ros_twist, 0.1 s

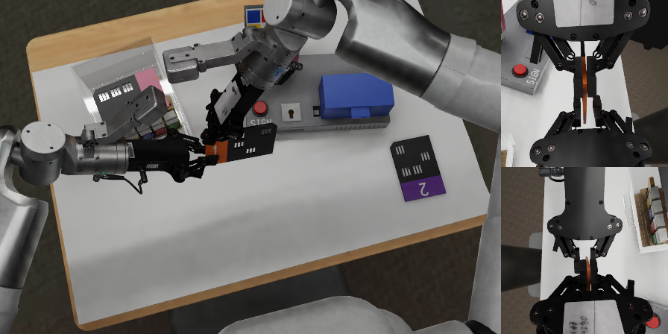R 389 21 207, -28 62 -73, 94 3 -34, 4. L 372 30 169, -13 -90 -41, -94 -2 34, 15. Camera 116 32 1058, 24 -7 -97, -27 -96 0

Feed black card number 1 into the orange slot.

right_twist: {linear: {x: 0.000, y: 0.000, z: 0.000}, angular: {x: 0.00, y: 0.00, z: 0.00}}
right_gripper: {position: 0.000}
left_twist: {linear: {x: 0.010, y: 0.097, z: 0.047}, angular: {x: 0.00, y: 0.00, z: 0.00}}
left_gripper: {position: 0.016}
